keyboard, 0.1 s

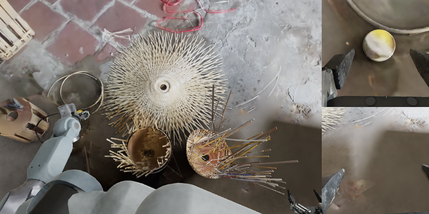R 556 964 -3, 1 58 81, 100 -2 0, 101. L -429 1147 366, -18 87 47, 93 -1 37, 75. Camera 1187, 0 94 34, 100 0 0

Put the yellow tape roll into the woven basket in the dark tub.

L> a1 f6 w2 x10
